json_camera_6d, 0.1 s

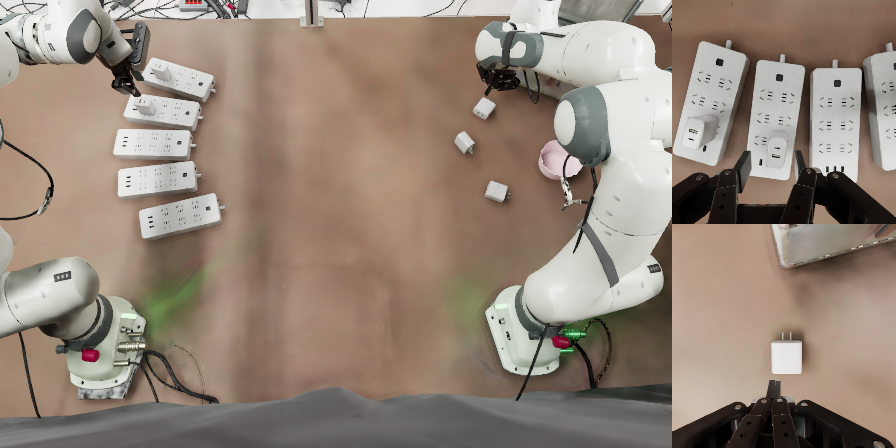R 438 -384 1311, -4 34 94, 80 57 -18, 0. L -542 -379 1252, 7 34 94, -2 94 -34, 48. Camera 1210, 1 -34 -94
{"right": {"position": [0.438, -0.384, 1.311], "rotation": [0.600, -0.745, 0.291, 0.800, 0.574, -0.177], "gripper": 0.000}, "left": {"position": [-0.542, -0.379, 1.252], "rotation": [0.997, -0.005, -0.072, -0.019, 0.942, -0.335], "gripper": 0.048}}

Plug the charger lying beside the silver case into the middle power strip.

{"right": {"position": [0.440, -0.384, 1.313], "rotation": [0.600, -0.746, 0.290, 0.799, 0.574, -0.177], "gripper": 0.040}, "left": {"position": [-0.542, -0.378, 1.252], "rotation": [0.997, -0.005, -0.073, -0.020, 0.942, -0.336], "gripper": 0.048}}
